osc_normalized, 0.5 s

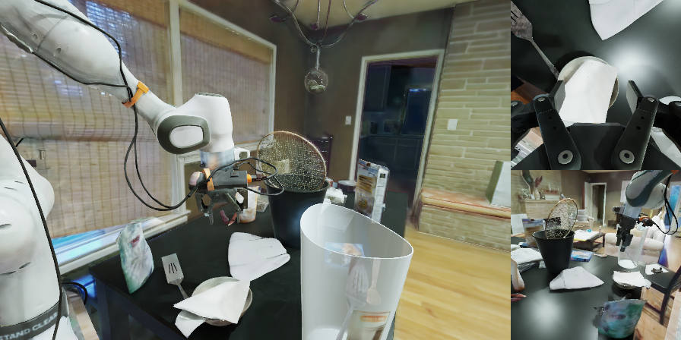R 419 -84 254, 16 6 -98, 73 -68 8, 72. Camera 9 -604 547, 70 68 -21, 70 -71 2

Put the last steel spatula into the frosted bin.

[-0.072, 0.307, -0.208, -0.058, 0.084, 0.195, -0.61]
